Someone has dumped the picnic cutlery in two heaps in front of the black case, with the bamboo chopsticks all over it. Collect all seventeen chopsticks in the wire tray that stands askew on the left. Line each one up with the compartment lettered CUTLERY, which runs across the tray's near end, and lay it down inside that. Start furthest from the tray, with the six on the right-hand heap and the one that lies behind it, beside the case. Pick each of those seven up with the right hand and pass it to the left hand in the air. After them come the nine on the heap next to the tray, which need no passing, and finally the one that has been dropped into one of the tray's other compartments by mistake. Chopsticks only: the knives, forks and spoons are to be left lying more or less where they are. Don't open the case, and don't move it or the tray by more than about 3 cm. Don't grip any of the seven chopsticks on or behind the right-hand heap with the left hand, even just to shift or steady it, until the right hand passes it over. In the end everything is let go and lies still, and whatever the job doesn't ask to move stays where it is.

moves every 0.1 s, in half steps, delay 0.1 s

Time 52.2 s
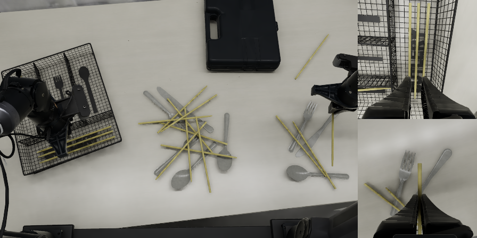C569 R603693328502600499598498479003 L433693310501600502537501407014

hold
hold
R474496499502500508497 L524488499500488490518
R446492496503498516497 L546476498499476482518
R424490493501496524497 L564466498499466474509
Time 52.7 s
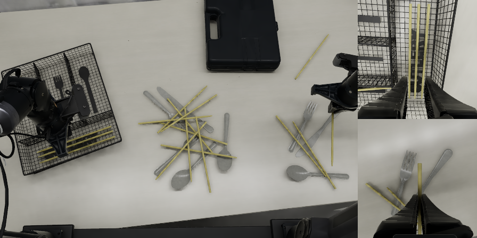C569 R601692328500600500598500479003 L434692310502600502539501408027

R411492487499494526497 L574464495497462472500
R409494485499494528497 L578466493495462470500
R411492485501494526497 L578468493493462470500
R411492485501494526497 L580470493491462470500
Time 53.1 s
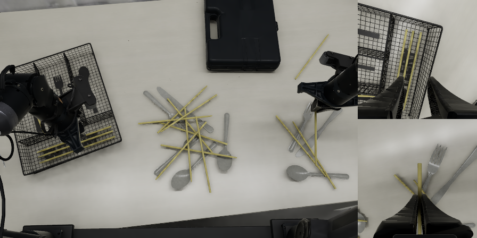C569 R588690327487599501597513482003 L445687310515599503555494417031

R411492487501494526497 L580470495491464470500
R411494487501494526497 L582472495489464470500
R413494485501496526497 L582474495489464468500
R413494485501496526497 L582476495487464468500
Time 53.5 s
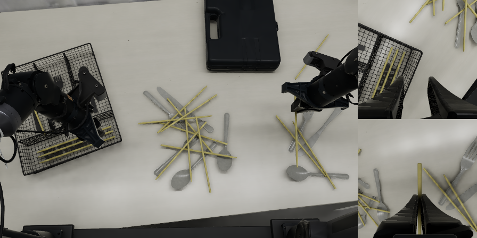C569 R575688326474597503595526486003 L457682309529596503568481429031

R413494487501496526497 L584476497487464468500
R412494489503494528497 L584480497485464471500
R412494489503496526497 L584480499485464471500
R414496491503496526497 L584484503483464471500
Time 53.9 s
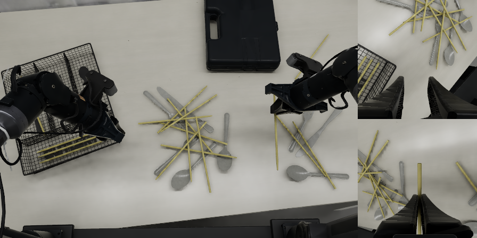C569 R561687324460592502591540489003 L469679307543590501575465444031

R416496493505496526497 L584488503483464471500
R416498493505498526497 L584494503479466471500
R416498495507498526497 L582500501477466471500
R416498495507498524497 L582506499475466471500
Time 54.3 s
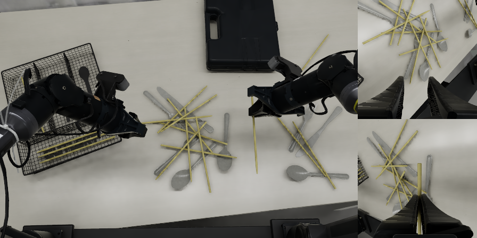C569 R547685322447585502585553493003 L482675307557582502576449461031

R416498497507498524497 L580508499475468471500
R416498497505498524497 L580508497473468473500
R416500495505498524497 L580508499471470473500
R418504495503500524497 L578510497469470473500
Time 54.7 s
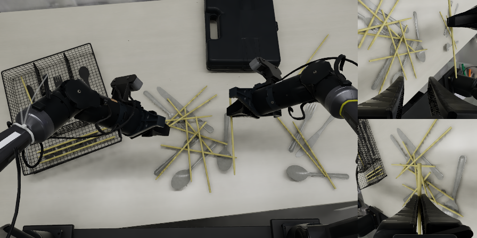C569 R533684322437577504577564497003 L495674306569573502571433479031

R420508495503500524497 L576510499469472475500
R446510496501502516497 L552512500477478483500
R454510498501502514497 L542526502486486493500
R460512497500502512497 L536536503492492498500
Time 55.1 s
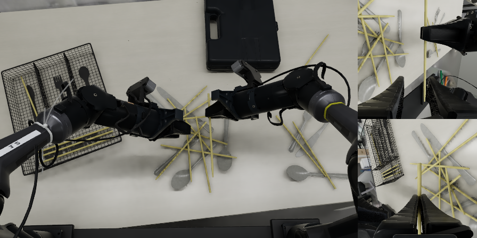C569 R521683320428569505569572501003 L506674306577564503564423497031

R460512497500502512497 L534542503496496500500
R466512497500500510497 L530534505
R480514499 L526528507
R492516500 L522522507
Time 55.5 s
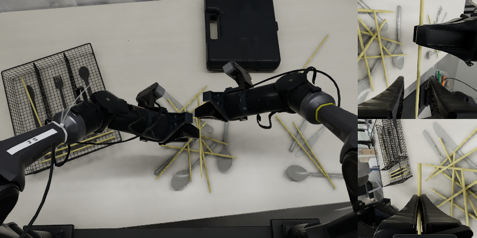C569 R514683320423564506564577503003 L511679306577563502563423500031

R500516500 L520520507
R502516500 L518520505
R502516498 L516520505
R502516498 L516520505
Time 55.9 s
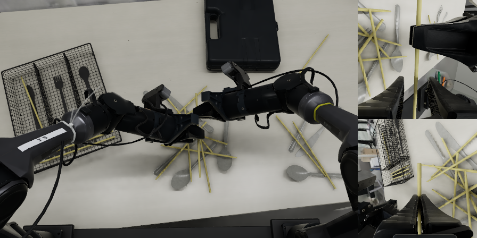C569 R514683320422563506563577503003 L514681306578563502563422500031

R502512498 L514518507
R500508500 L510514506
L506512506
L502510506
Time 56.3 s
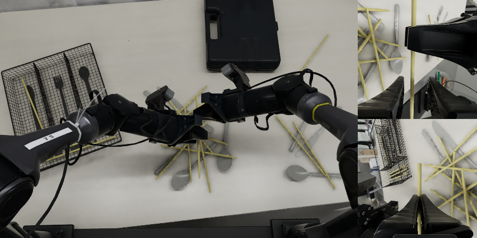C569 R514684320423564506564577501003 L516682306578563502563422500031

L502510506
L502510506
L502510506
L502508504
L502504502
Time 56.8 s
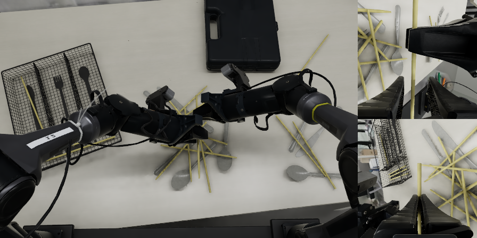C569 R514685320423564506564577501003 L516683307577563503563423500031

hold
hold
hold
L498502500500500500485
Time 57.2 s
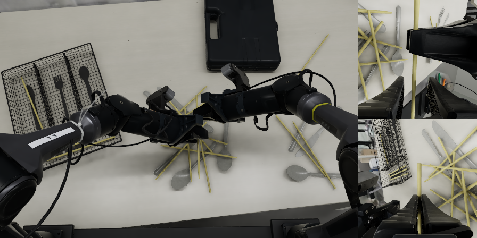C569 R514685320423564506564577501003 L516684307577563503563423501031

L494506500500500500485
L494506500500500500476
L494506500500500500483
L498502498500500500495
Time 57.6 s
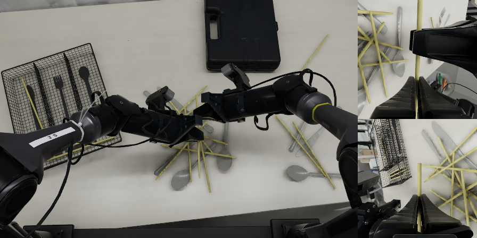C569 R514685320423564506564577501003 L516685307577564503564423500005

hold
L498498496
L498498498
R502498498500500500523
R502496498500500500523 L498500496
R528484497502498494515 L472490497504504506496
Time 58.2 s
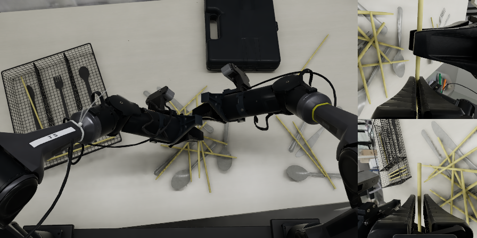C569 R514685320423564506564577501017 L516685307577563503564423500004

R552472496504496490500 L446482496508508510496
R574472493507492480500 L426484497515516519496
R584478495511488472500 L416494497519520525496
R588492495513484466500 L412506495521524529496
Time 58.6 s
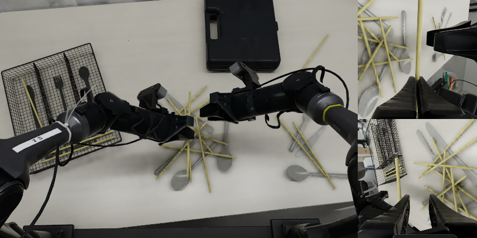C569 R521682319427568505569573504025 L509682307574568504568427491004

R592504497513484464500 L410514493521526529496
R592512497513482464500 L410518495521528529496
R592514499513482464500 L410520495521530529496
R592514499513482464500 L410520495521530531496
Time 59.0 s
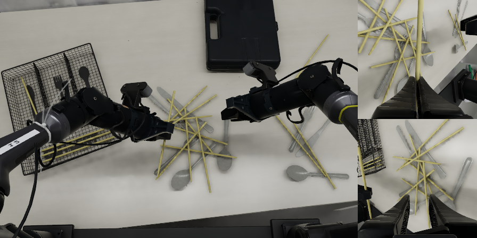C569 R535684319441580504580558515025 L495683307563577504575440472004

R592512499513482464500 L410518495519532531496
R594512498511480464500 L410518497517532531496
R594512498511480464500 L410518497517532531496
R596512500509478462500 L408518497515532531496
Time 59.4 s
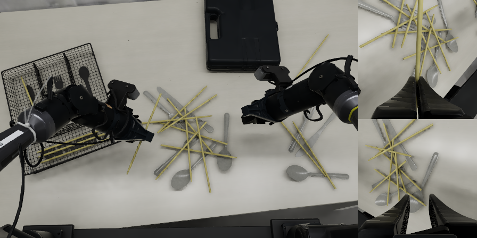C569 R548687318456590502587542526025 L482686307551586504577457453004

R596512500509478462500 L408518495515534531496
R596512500507478462500 L408518495513534532496
R596512500507478464500 L408518495511534532496
R596512502505478464500 L408518497509534532496
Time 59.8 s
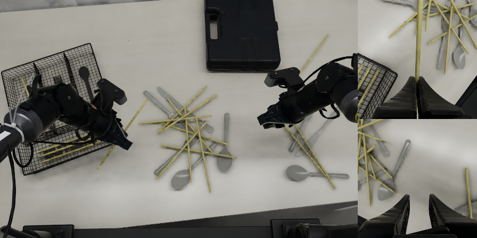C569 R562690317474597501589524538025 L468688308537593504572474436004

R598512504505478462500 L406518498509536532496
R598514504505480462500 L406516496507536532496
R598516506503480462500 L406516496507536532496
R570510507503486474500 L434510496503524522496
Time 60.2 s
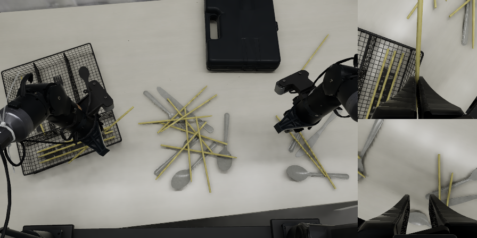C569 R575692316492600499587508549025 L455691308523597503561489422004

R542514504501492484500 L440510496501522520496
R522514505502498492500 L444508496501520520496
R514516503 L442510496501520520496
R514512503 L456508496501514514496
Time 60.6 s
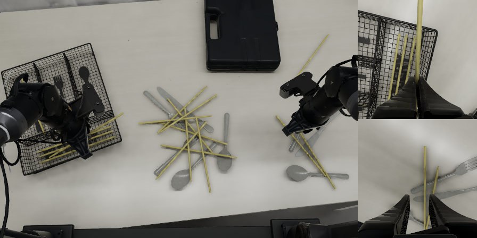C569 R581694316499600499585501553025 L446692308513599503551496414004

R514508503 L460506496498512512496
R512504504 L464506495498510512496
R512502504 L464506495498510512496
R512502504 L466506495498510512496
